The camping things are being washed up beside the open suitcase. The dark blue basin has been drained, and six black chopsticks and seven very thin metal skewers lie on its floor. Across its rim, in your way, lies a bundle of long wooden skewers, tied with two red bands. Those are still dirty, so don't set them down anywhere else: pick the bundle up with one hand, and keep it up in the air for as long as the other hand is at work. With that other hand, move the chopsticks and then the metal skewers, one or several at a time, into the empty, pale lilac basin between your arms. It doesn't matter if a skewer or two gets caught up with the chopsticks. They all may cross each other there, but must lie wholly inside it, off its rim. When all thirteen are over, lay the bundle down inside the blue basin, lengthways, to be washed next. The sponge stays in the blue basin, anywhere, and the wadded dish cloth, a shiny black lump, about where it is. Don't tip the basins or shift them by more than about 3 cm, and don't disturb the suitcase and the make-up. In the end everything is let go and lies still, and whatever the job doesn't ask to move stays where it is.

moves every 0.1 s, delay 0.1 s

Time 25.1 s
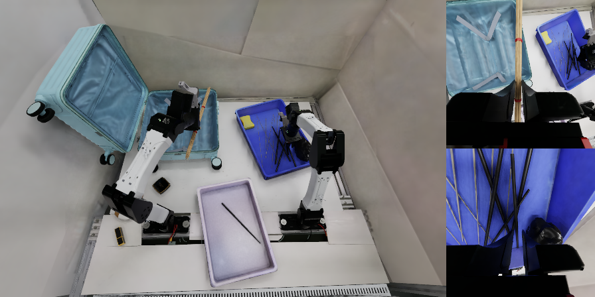C559 R591729391510598516598487518020 L473662381521563575598490481015

R501516495498500497500
R501514494498500497479
R500513495498500497479
R500512495498500497489
R500511495498500497500
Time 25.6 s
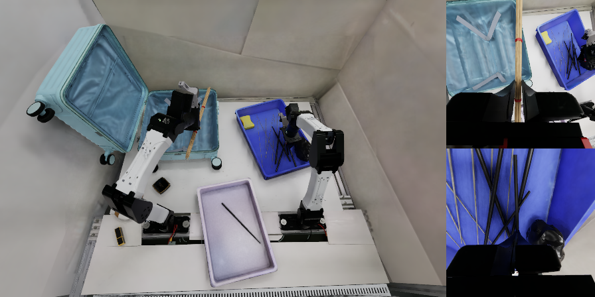C559 R592730391510598516598487518000 L473662381521563575598490481015

R501510495498500497500
R500507497
R498506497
R498506497
R498506497
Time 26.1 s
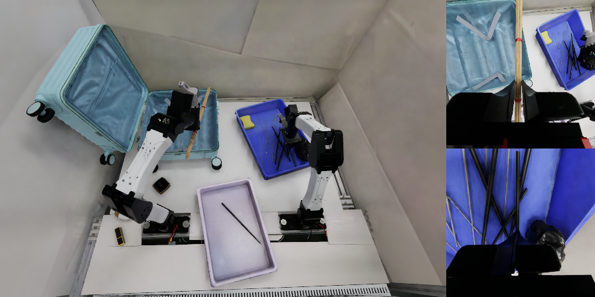C559 R592731390514598516597483518000 L473662381521563575598490481015

R498506497
R498505497
R498505497
R498505497
R498505497
R498505497
R498505497
R498505497
R498505497
R498505497
R497502498
R496492501497500503500
R494477504496500505500
R492460507494499507500
R490440507495499509500
R491425502495499510500
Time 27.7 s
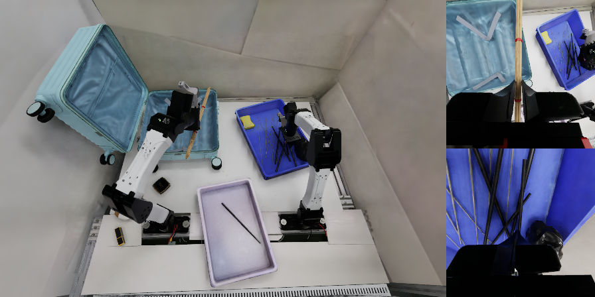C559 R591728392512599512597486519000 L473662381521563575598490481015

R491423491494498510500
R493431480491498509500
R495445473490498508500
R498460473490499507500
R501473477492500505500
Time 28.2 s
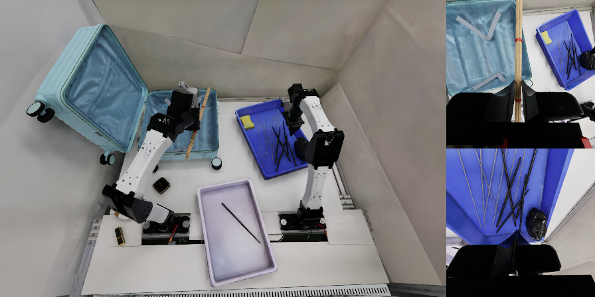C559 R587705395503599511598495522000 L473662381521563575598490481015

R502481484495500504500
R503485490498500503500
R503486494
R504485497
R504485497
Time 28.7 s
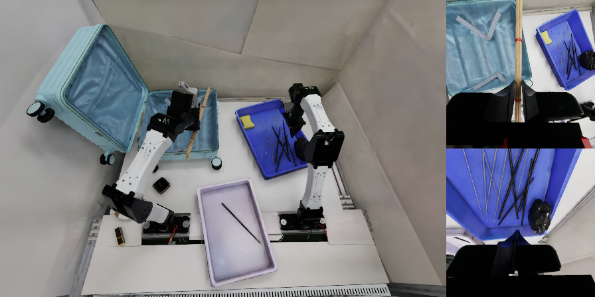C559 R586703391501600504597498522000 L473662381521563575598490481015

R504485498
R502488499
R500491499
R499493499
R499494500
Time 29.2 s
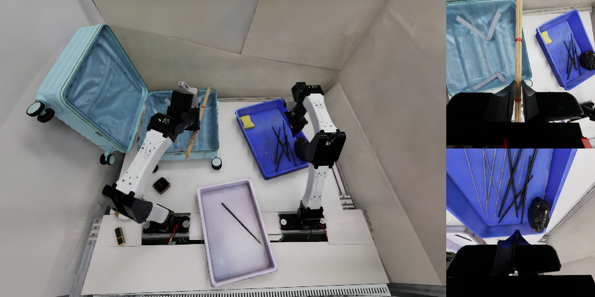C559 R588701390499600504598500522000 L473662381521563575598490481015

R499494501
R499495501
R499496501
R500498501
hold
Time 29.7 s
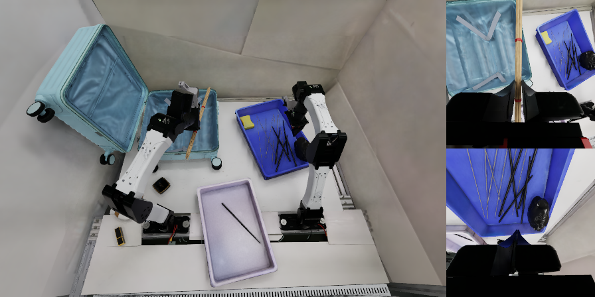C559 R588699390499600505598500522000 L473662381521563575598490481015

hold
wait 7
R504514493501501496521
R508526485502502493521
R508526484502502493518
R511527487504504491500
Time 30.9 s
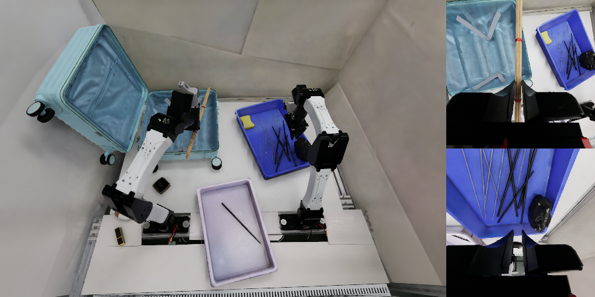C559 R588704386500600503598499522020 L473662381521563575598490481015

R512530493508504490500
R514540486507505488500
R510530490505504490500
R510531496506504490500
R509532500507504491500
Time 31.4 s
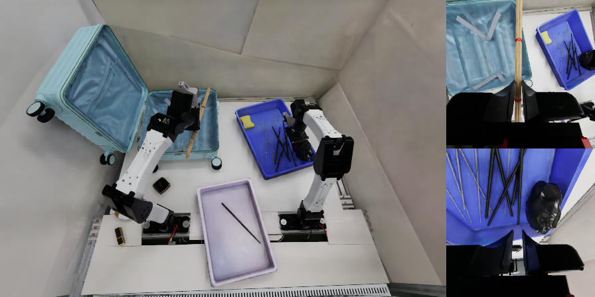C559 R592714378510599506598489519020 L473662381521563575598490481015

R509535493505504491500
R508534494504504493500
R506529501505503495500
R505526503505502496500
R504521502503502496500
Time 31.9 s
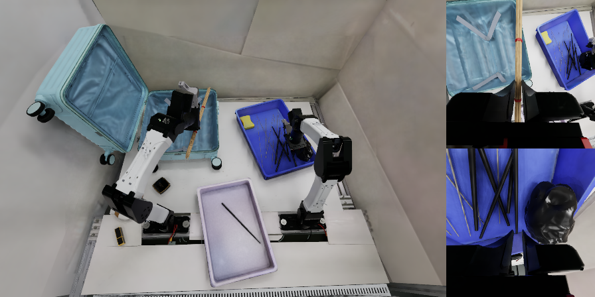C559 R594725376515598509597483517020 L473662381521563575598490481015

R504520500502502497500
R504519498501502497500
R503520496499502497500
R503520494498502497500
R504519495498502497500
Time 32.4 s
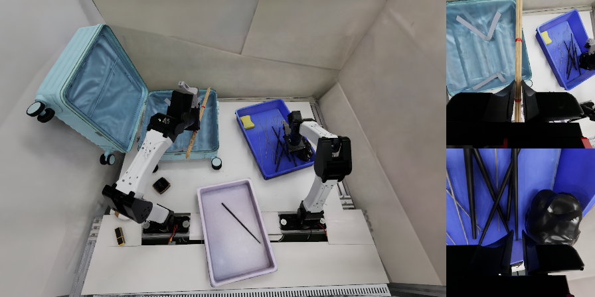C559 R595729378516598514597482516020 L473662381521563575598490481015

R504522493497502497500
R504523492496502497500
R504522491496502497500
R504520491496502497500
R504518490496502497479
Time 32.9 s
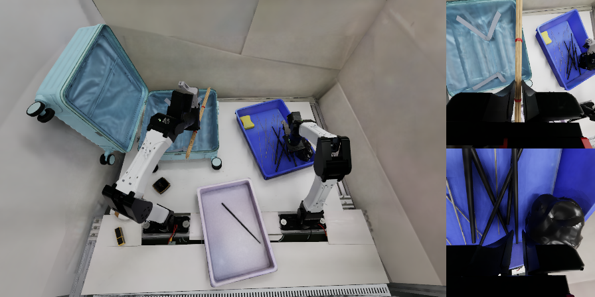C559 R595731379516597516597481516020 L473662381521563575598490481015

R504516491496502497479
R503516490495502497488
R503516490495502497500
R503514490495502498500
R501512491496502499500
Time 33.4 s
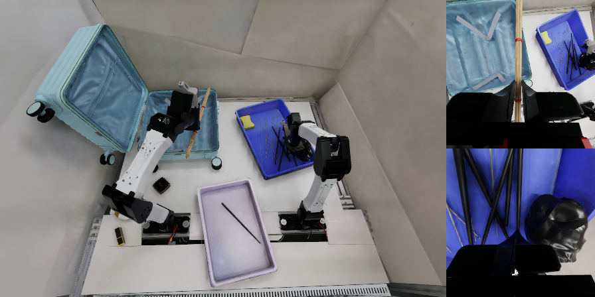C559 R596733378518597515597479515000 L473662381521563575598490481015

R500508493497501500500
R500508493497501500500
R500508493497501500500
R500508493497501500500
R500508493497501501500
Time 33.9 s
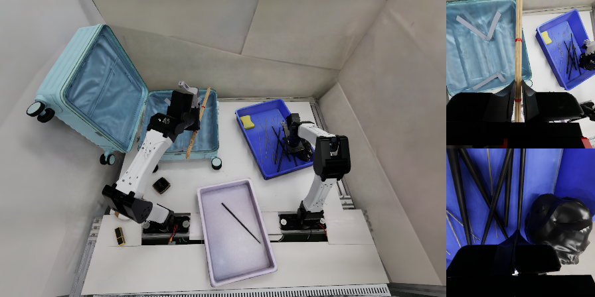C559 R596733378519597515597479515000 L473662381521563575598490481015

R500508493497501501500
R499508493496500501500
R499508493497500501500
R499508493497500501500
R499508493496501501500
R499508493497500501500
R499508493497500501500
R500508493497500501500
R497504495497502502500
R489492502499507504500
R479474510501513507500
R467452518504519510500
R457430523508524513500
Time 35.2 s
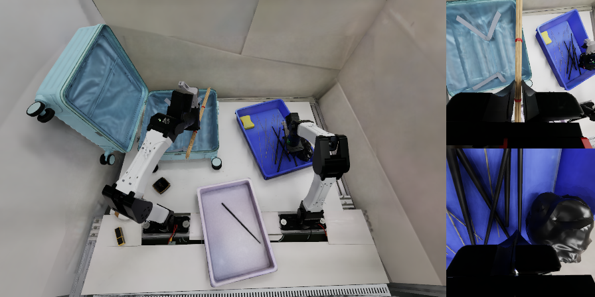C559 R594732379519597512598480508000 L473662381521563575598490481015

R452417518509526515500
R455419505506527516500
R462429492502524515500
R472447486500519512500
R482465485498512508500
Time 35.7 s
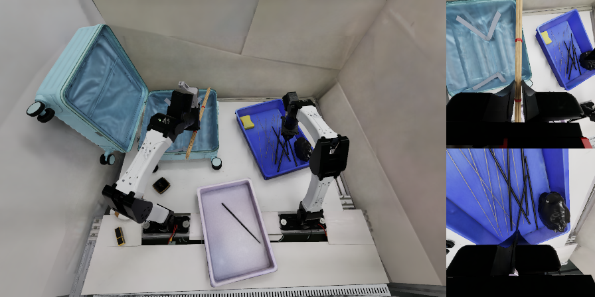C559 R580707388510597520598494479000 L473662381521563575598490481015

R489477487499507505500
R493481493501503504500
R494482497502501504500
R494482499503500504500
R494482500504500503500
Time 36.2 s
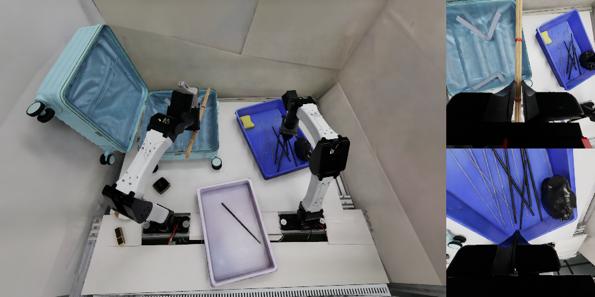C559 R577704385509598515596496471000 L473662381521563575598490481015

R495483501504500503500
R497486500503499502500
R498489500503499501500
R499494500
hold
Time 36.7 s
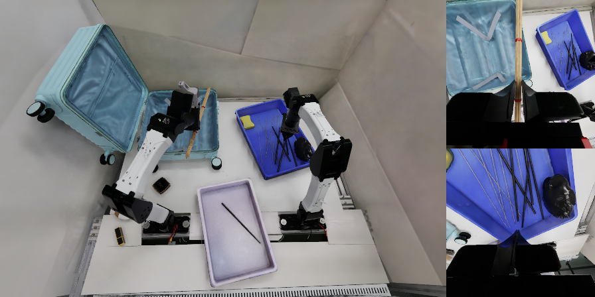C559 R576700385506598518596499471000 L473662381521563575598490481015

R500502501
R501503501
R501503501
R501503501
R501503501
R501503501
R501503501
R501503501
R501503501
R502517500499501500540
R504531499499501500540
R505545497499502500540
R507548498500502500519
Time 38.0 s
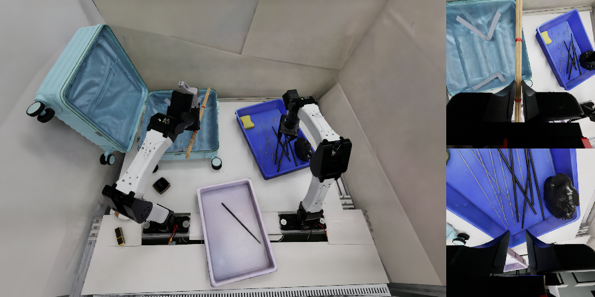C559 R576705383506598516596499471039 L473662381521563575598490481015

R506540503504502500514
R506537507506503501506
R506536508506503501500
R506528508505503501500
R506525508505503500500
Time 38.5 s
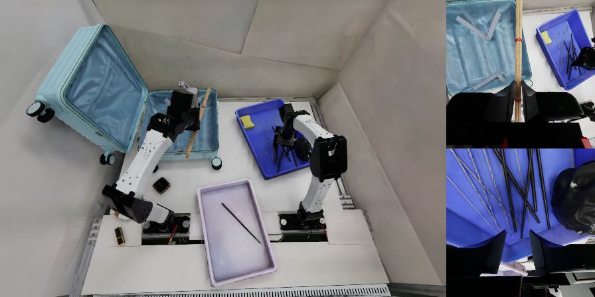C559 R577722381507599514596498471056 L473662381521563575598490481015

R505524507504503500500
R505526504502503500500
R505522502
R505520502
R505519500
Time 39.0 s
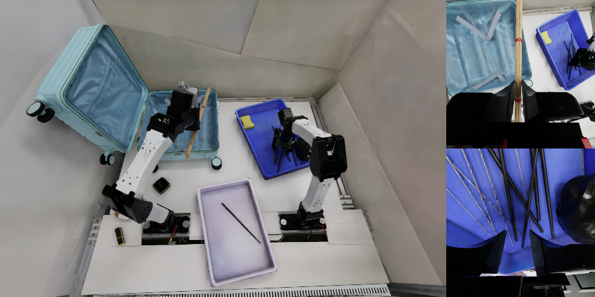C559 R576728383506598519596500470056 L473662381521563575598490481015

R506519498498503500500
R506520497498503500500
R506518497498503500500
R505517496498503500500
R505516497498503500500
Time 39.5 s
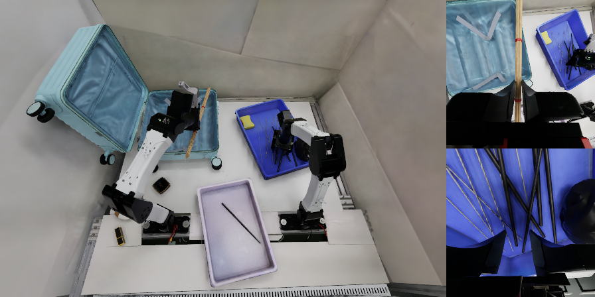C559 R576732384506598520596500470056 L473662381521563575598490481015

R505513497498503500500
R506511496497503500500
R506510496497502500490
R506510495497501500490
R506509495497501500483
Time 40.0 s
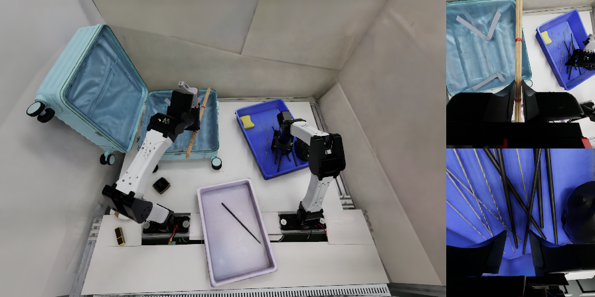C559 R576733384506598520596500470049 L473662381521563575598490481015

R506509495497500500489
R505509495497501500483
R505509495497502500489
R504508495498501499467
R504507494497501498473
